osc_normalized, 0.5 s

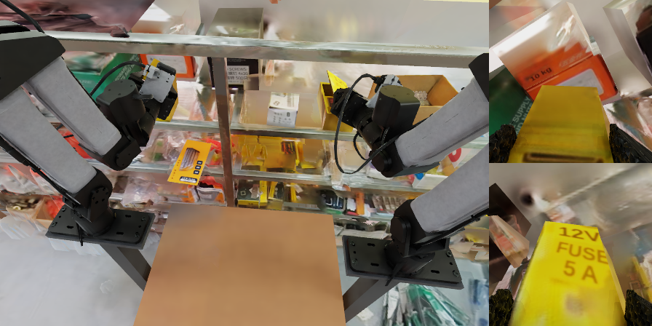R 350 -221 437, 96 21 -18, 10 -87 -48, 76. L 322 259 470, 99 10 2, 10 -85 -51, 63. Camera -245 -33 851, 65 8 -76, 13 -99 0

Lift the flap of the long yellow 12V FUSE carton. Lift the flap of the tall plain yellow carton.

[0.006, -0.064, 0.017, 0.299, 0.030, -0.028, -0.58, 0.004, -0.042, 0.017, 0.290, 0.023, -0.014, -0.31]
